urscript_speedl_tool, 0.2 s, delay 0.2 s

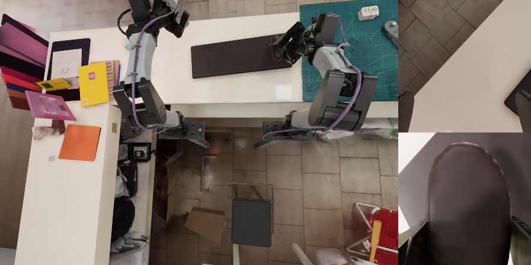R 194 787 441, -41 67 62, 59 71 -38, 61. L -186 659 542, 52 48 71, 67 29 -68, 87. Camera 856, -16 98 13, 99 16 0

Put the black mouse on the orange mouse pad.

speedl(in_tool([-0.071, -0.107, 0.060, 0.27, -0.57, 0.29]), a=5) # right
rq_move(197) # right
speedl(in_tool([-0.027, 0.060, 0.075, -0.14, 0.44, 0.55]), a=5) # left
rq_move(0) # left
